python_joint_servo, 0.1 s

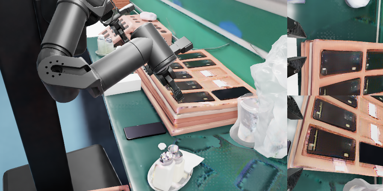R joints 37 -41 -42 -140 -105 74 -37, 290 -311 162, 48 23 -85, 9 -97 -22, 96. L joints 12 40 0 -144 117 62 84, 306 192 168, 50 -10 -86, -9 -99 7, 41. Camera -153 -1071 674, 33 79 -51, 92 -39 0
right.servo_j([0.654, -0.712, -0.729, -2.436, -1.832, 1.284, -0.644])
right.gripper.move(0.096)
left.servo_j([0.212, 0.706, 0.005, -2.515, 2.041, 1.086, 1.468])
left.gripper.move(0.041)

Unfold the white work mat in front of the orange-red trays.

right.servo_j([0.841, -0.974, -0.500, -2.457, -2.289, 0.941, -1.251])
left.servo_j([0.102, 1.049, -0.336, -2.480, 2.293, 0.744, 1.573])
left.gripper.move(0.040)
